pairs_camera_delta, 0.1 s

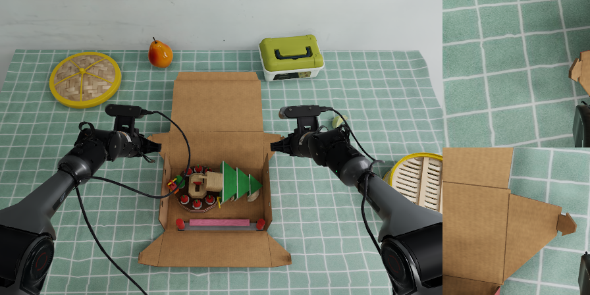R 180 -10 865, -12 -2 99, 99 -9 12, 0. L -204 -8 867, 13 0 99, 99 10 -13, 0. Camera 851, 0 -47 -88

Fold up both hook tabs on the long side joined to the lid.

R: position x=+8 y=-3 z=+14 rotation rx=-1.0 ry=+2.8 rz=+3.0 | L: position x=-8 y=-7 z=+13 rotation rx=+0.0 ry=-2.7 rz=-3.0
